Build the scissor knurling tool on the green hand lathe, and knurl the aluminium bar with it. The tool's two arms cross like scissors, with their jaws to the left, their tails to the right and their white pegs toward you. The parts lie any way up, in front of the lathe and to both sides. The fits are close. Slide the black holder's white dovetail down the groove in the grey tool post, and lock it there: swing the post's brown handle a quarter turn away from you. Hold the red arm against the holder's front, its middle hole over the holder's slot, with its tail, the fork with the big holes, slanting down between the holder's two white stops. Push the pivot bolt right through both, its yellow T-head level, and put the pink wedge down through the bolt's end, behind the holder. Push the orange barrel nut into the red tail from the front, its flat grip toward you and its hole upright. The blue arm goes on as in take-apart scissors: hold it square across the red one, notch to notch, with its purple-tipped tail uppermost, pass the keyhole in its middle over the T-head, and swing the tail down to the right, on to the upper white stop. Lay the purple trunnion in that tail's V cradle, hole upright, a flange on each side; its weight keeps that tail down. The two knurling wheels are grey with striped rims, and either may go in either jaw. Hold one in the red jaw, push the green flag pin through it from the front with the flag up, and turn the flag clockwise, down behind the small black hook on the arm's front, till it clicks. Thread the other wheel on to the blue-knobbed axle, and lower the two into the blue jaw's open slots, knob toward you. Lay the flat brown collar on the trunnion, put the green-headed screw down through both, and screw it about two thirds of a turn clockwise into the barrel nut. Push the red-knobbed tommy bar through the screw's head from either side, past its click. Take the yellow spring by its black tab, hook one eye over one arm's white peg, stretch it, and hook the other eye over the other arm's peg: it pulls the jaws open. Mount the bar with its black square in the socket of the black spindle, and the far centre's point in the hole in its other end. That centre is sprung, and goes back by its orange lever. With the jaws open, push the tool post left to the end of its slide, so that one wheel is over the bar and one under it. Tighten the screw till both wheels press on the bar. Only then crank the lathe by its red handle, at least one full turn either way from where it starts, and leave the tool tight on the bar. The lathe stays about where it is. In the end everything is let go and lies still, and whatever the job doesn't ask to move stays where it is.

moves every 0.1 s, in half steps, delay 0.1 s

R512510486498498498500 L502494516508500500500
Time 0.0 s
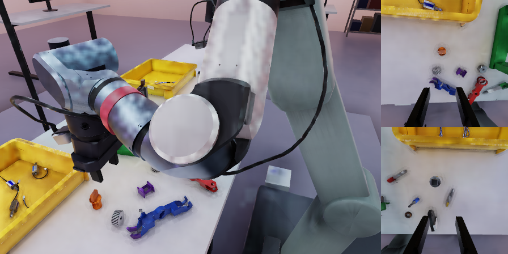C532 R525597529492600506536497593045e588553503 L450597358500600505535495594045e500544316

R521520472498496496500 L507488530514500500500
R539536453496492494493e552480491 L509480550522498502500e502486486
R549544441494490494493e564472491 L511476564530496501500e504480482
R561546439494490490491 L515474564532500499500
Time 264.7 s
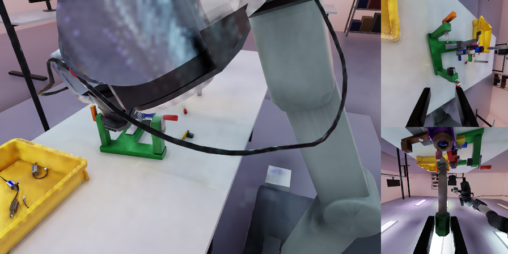C532 R461559476453518414588499452026e541507531 L457581395499579562531442575043e488506304

hold
R500508500
R500516502
R502518502
R502516500
R502510500
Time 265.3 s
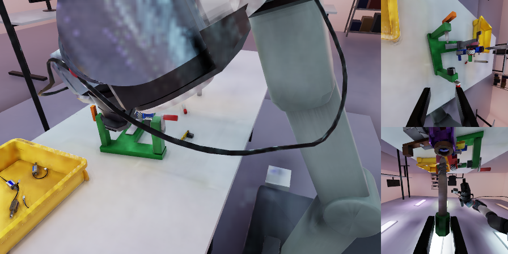C532 R461562477453518414588499452026e541509530 L457581395499579562531442575043e488506304

hold
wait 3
R500502498
R500504498
R500506498
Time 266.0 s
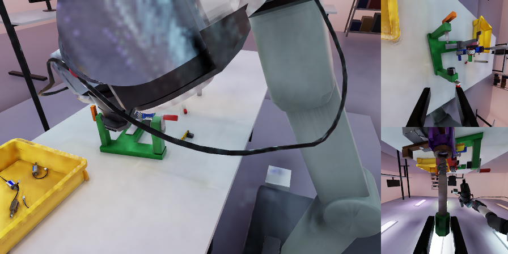C532 R461563476453518414588499452026e541509530 L457581395499579562531442575043e488506304

R500506500
R500504500
R500504500
hold
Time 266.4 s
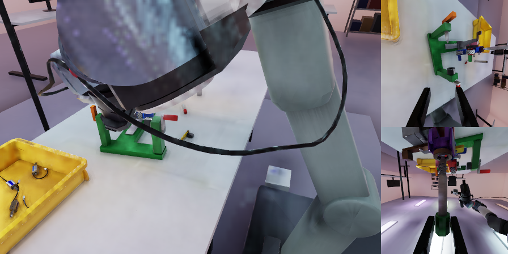C532 R461564476453518414588499452026e540510530 L457581395499579562531442575043e488506304

R500504500
R500504500
R500506500
R500506500
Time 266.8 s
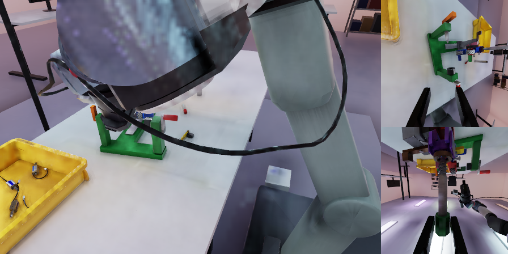C532 R461565476453518414588499452026e540510530 L457581395499579562531442575043e488506304

R500504500e492496498
R500502500e492494498
R498500498
R498500498
